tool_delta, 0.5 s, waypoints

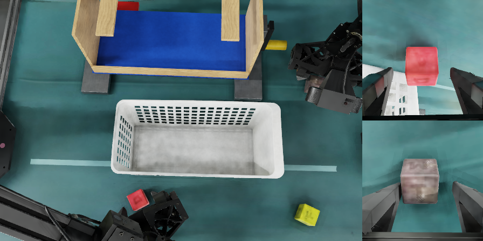R 284 667 291, 0 100 0, -96 0 27, 49. L -88 658 22, -23 87 43, -88 0 -48, 57. Camera 690, -1 96 29, 100 1 0

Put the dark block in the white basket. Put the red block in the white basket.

R504497502501501500451 L500502510499498501481
